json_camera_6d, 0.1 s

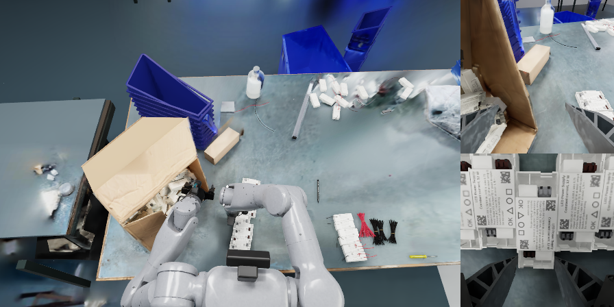R 12 311 1381, 1 53 85, -19 83 -52, 37. L -121 139 1267, 18 -39 90, 98 19 -11, 78. Camera 1358, -1 -53 -85
{"right": {"position": [0.012, 0.311, 1.381], "rotation": [0.981, 0.159, -0.112, -0.195, 0.833, -0.518], "gripper": 0.037}, "left": {"position": [-0.121, 0.139, 1.267], "rotation": [0.123, -0.902, -0.414, 0.976, 0.186, -0.114], "gripper": 0.078}}

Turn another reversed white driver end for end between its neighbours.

{"right": {"position": [0.013, 0.307, 1.382], "rotation": [0.981, 0.161, -0.111, -0.195, 0.832, -0.518], "gripper": 0.024}, "left": {"position": [-0.121, 0.139, 1.267], "rotation": [0.123, -0.902, -0.414, 0.976, 0.186, -0.114], "gripper": 0.078}}
